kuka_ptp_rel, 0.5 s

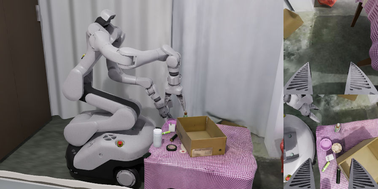R joints 27 -52 -83 -112 25 -69 59, 484 -132 165, 3 20 -98, 98 -20 -1, 119. L joints 67 1 1 -102 1 55 0, 433 230 -143, 50 1 -86, -2 -100 -2, 119. Base. Camera 679 -1847 878, -22 91 -34, 97 23 0

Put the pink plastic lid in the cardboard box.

R: PTP_REL {A1 1.62, A2 8.17, A3 -9.68, A4 4.28, A5 -5.46, A6 7.32, A7 0.48}
